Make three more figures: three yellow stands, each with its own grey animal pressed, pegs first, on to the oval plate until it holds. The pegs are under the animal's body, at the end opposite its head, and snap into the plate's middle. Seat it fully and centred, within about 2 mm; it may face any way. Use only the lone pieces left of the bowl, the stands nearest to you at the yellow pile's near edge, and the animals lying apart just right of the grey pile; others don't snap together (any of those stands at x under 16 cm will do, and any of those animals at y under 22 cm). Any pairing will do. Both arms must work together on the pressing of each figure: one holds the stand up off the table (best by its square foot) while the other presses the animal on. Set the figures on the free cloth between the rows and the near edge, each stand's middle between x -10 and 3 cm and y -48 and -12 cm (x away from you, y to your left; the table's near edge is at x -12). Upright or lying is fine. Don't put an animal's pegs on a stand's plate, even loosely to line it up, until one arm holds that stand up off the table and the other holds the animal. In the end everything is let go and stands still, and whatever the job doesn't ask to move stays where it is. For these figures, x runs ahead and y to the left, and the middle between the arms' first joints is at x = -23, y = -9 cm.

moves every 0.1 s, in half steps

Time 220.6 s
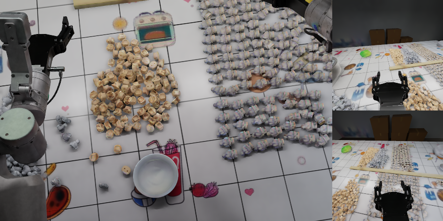C571 R554672377474555579595503530070e593667256 L441678361499527596600500501070e447674219

R486508486496496497464 L507506483495510505461
R470518473491494495464 L513514466490520511461
R452528456485490490474 L517522444483532518471
R439532446483486489493 L521528430478540523490
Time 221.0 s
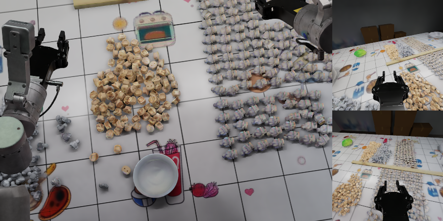C571 R547677370473563573594501534035e593667257 L445681354513535593598508484032e439671215

R432532443483484489500 L519530424478544527500
R438534444484484485500 L521530424478544525500
R446534445485484482500 L522532422478544525500
R445532447484484483500e537464548 L522532422478544525500
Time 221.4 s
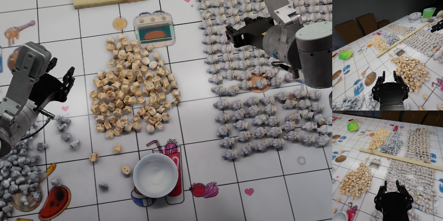C571 R533684358470574560590499545035e600662262 L450687338533552579586518452031e422661208

R443530447484484485500e519468549 L522532422478544527500
R445532449484486485500 L521530424478544527500
R441532451484486485500 L521528424478544525500
R433532446484484487500e477480545 L521526426478544525500
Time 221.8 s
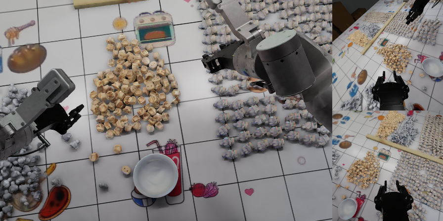C571 R522692346472584547584497554035e599658270 L455694323543570556563521425031e409649208

R433530446484484487500e473480546 L521526426478544525500
R437530448484484485500 L523526427478544525500
R435532448484484487500 L521526426478546525500
R431532445481484489500e452482539 L523524427480546523500
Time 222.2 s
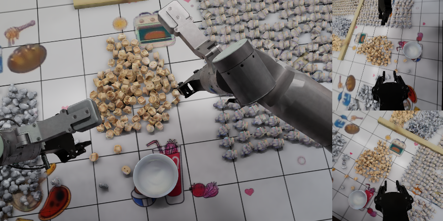C571 R509699334476591533578498563035e592656277 L459700307544585529532516407031e402640214

R433534446482486487500e453476544 L523524429480544523500
R437530450486486486500 L525524429478544523500
R440532453487486490500 L524526435481540519500
R446534457487488492500 L525528441485536516500e494484542
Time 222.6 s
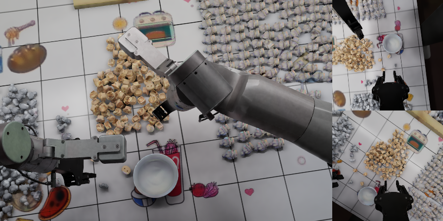C571 R497706324481596520571499570035e583652283 L463706292535594505502504400031e401638221

R464532470491494495500e472476528 L519528454490524511500e491478531
R476526482e490472529 L508524471495514507500
R496512501 L504514486497506504500
R501504504 L503504494
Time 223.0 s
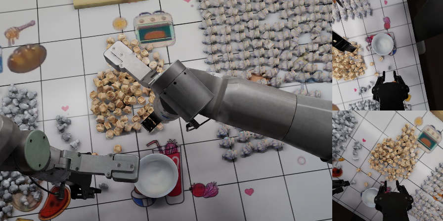C571 R493710320482597517570500572035e579649286 L465710287531595498493500400031e400636224

hold
hold
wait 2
R507512495500500498486 L504508499500500500489
R510522489498500498486 L508518499500500500489
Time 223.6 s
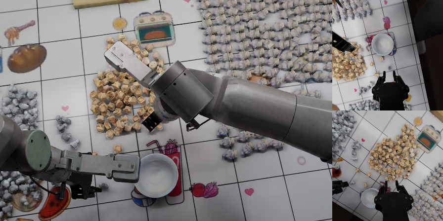C571 R493711320483597517570500572027e580649287 L466711287531595498493500400025e401636224

R515536482496500499491e519490507 L510528498498500500492
R517540482e524484514 L511530494e500496514
R521528495 L509524495e496488516
R512522498 L498518500
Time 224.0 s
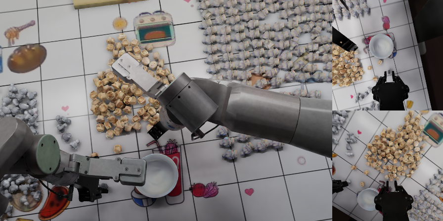C571 R496718318483597516570501572021e583648288 L468716286531595497493499400020e401637226

R507522495e506484515 L498518502
R507526491e505478519 L500518500
R507516505 L502518498
R503510509 L500518498e499494510
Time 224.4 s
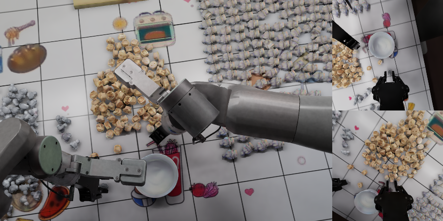C571 R497722317483597516570501572021e584645290 L468719286531595497493499400020e401637227

R499510504 L500518498e497492510
R496506499e494482515 L496512501
R496504501e491478519 L498512500
R497500510 L500514500
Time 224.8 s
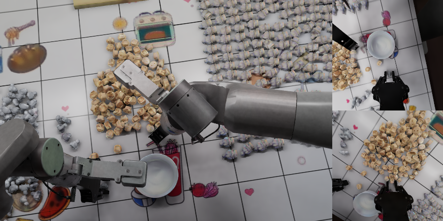C571 R496723317483597516570501572021e583643292 L468721286531595497493500400020e401636228

R497500508 L500510500
L500506498
R500500500498500500479 L500502498500500500480
R500500498498500500479 L500502498500500500480
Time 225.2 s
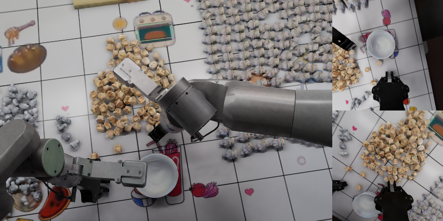C571 R496723318483597516570501571012e582643292 L468722286531595497493499400010e401637228

R498500498500500500489 L500502500500500500489
R498498500500500500489 L500502500500500500492
R498498500500500500489 L500502500500500500492
L500502500500500500492
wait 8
R500488500 L500486500498498500492
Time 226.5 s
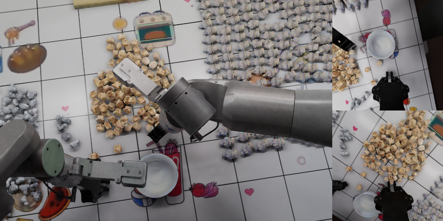C571 R496723317483597515570501571012e583642292 L468722286531595497493499400009e401637228

R500474500 L500470500
R498462500499502508490 L501454508494492489492
R498456500496502516490 L500448516491486482492
R500460498492506527490e561484501 L494456525484476473492
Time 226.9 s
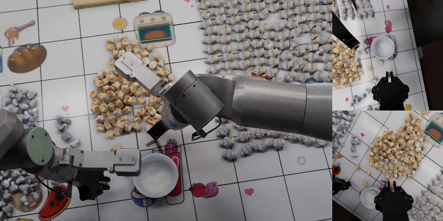C571 R494715316475596513570509571012e587641292 L469714287541591493500492400009e400635228

R498466498490508537490e576490491 L498462530477470466492e495486505
R504472499490510541490 L493470531475466464492e497490508
R505474495487510545490 L491470533475468464492
R505476491485510544490 L493470531473468464492
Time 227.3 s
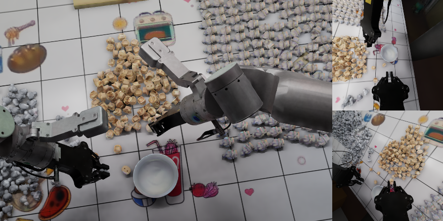C571 R492708315447585507567536565012e602641288 L470707292566574489517471406009e400634228

R507478493486510542490 L497470532473468462492
R505478493486510542490 L500472528473468462492
R505478491486510542490 L500472528473466462492e503506505
R503478490488510543490 L500472528473466462492e503504505
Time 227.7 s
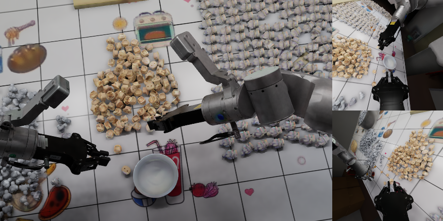C571 R491702314423564504555562556012e612642281 L471701298586550495526447419009e402637229

R503478490488510543490e536522451 L496474528473468464492
R503480490485510544490e527524452 L498472526473468462492
R503482490483510544490 L500472526474468460492
R503484490486510542490 L500472526474468460492
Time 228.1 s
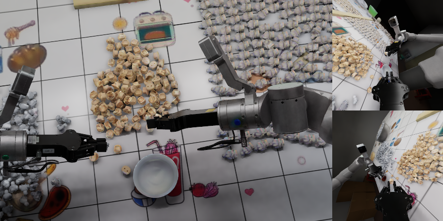C571 R490695312407536504534582547012e617646273 L470695303597524509524426437008e404641228

R503480490486510542490 L500472524471468461492e507514491
R501482490486508542490 L500472524471470461492e506512487
R500480490486508542490 L499476522471470461492
R493482491486508538490 L505476523475472464492
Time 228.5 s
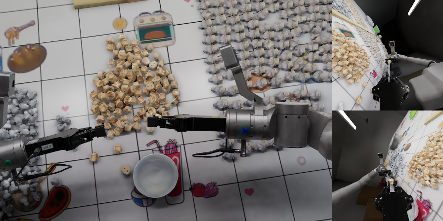C571 R490689311401507508509592538012e616651267 L470689309596501528513410458008e405644225

R489484490487508534490e473538468 L509478520477474466492
R483490491492506523490e473532476 L516480513485482478492
R479498491496504514490 L521488505492492487492
R487498494497500506490 L514488502497498493492
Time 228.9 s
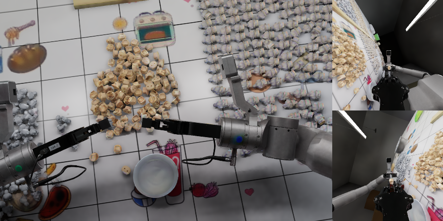C571 R487687310401493511497594533012e612656264 L473687311591491539505405468008e407647222

R496500497 L506492501
L500494502
L500494502
L500494502
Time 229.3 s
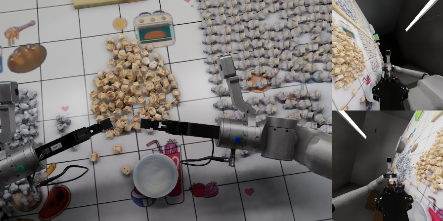C571 R487687310401492511496595532012e611656264 L474686311591491539504405468008e407647221

L500494502
hold
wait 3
L512500504
L523500506
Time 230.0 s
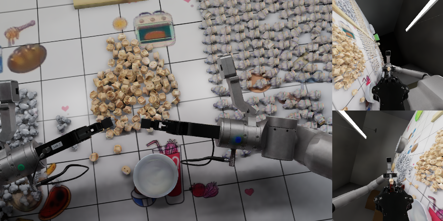C571 R487687310401492511496595532012e612656264 L475686312591491539504405469008e407647222

L540496506
L547496507
L542496504
L534498503
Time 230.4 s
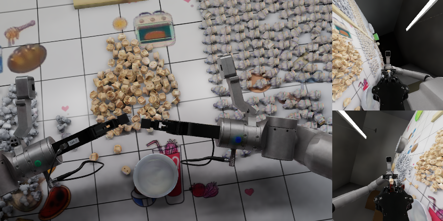C571 R487687310401492511496595532012e612656264 L482686314591491539504405468008e409649222

L524500502
L520500501
L518502499
L518500499
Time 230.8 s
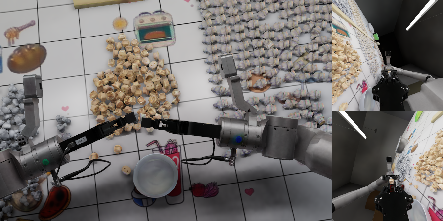C571 R487687310401492511496595532012e612656264 L485686314591491539504405468008e409650222

L516500498
L512500500
L510500500
R496500497 L509500497
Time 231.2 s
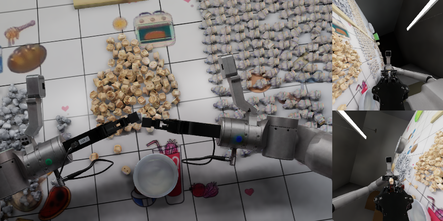C571 R487687310401492511496595532012e612656264 L486686314591491540505405468008e410651223

R496500497 L509500497
R496498497 L509498497
R497498495 L505498497500500498514
R497498495 L501498496500500498513
R497498495 L501498496500500498511
R504502503
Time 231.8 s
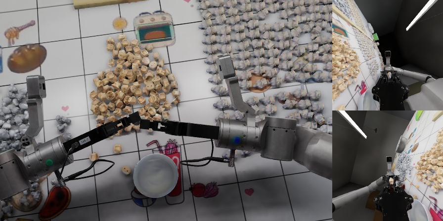C571 R486687309401492511496595532012e611656264 L487685314591490540504405468020e410651222

R503502505 L488504496
R503502505 L479504493
R504502503 L475508492
L482508495
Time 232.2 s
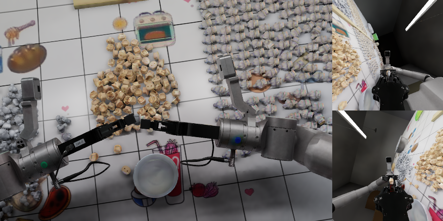C571 R487687309401492511496595532012e611656264 L484685313591490540503405468020e409650222

L486506496
L484506496
L481506495
L481506495
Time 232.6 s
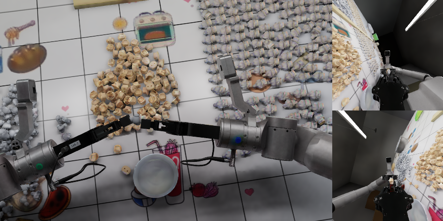C571 R487687310401492511496595532012e612656264 L482685312591489540503405468020e408649221

L482506495
L488506496
L494506499
L496504499
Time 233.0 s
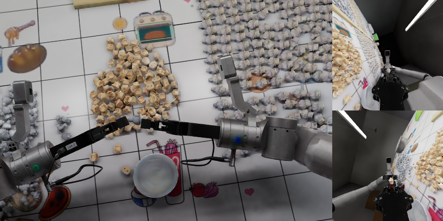C571 R487687310401492511496595532012e612656264 L480686312591490540503405468020e408648221

L496504499
L496504499
L496504499
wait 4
R526508492507500491490 L496506497504504511515
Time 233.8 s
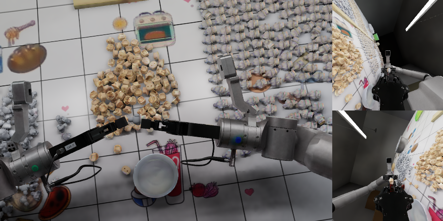C571 R487687309401493511497594533012e613655263 L480687311592491539505405468023e407648221

R551518481515500484490 L491514495507508523515
R586532468520498473490 L484516496511512536510
R606540457525498465490 L485520494514514545500
R618540455528498462490 L483520493515516547500
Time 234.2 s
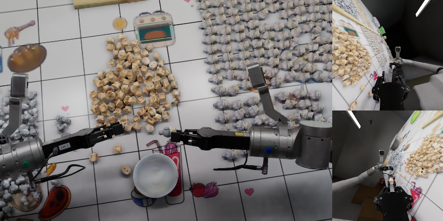C571 R504693304401510510514586549012e627646259 L477692310594514532527412460034e404642222

R620542453526498461490 L483520491515516547500
R620542453526498461490e574420454 L483520493515516547500
R620542453526498461490e566418453 L483520491515516547500
R618540453526498463490 L483520491515516547500
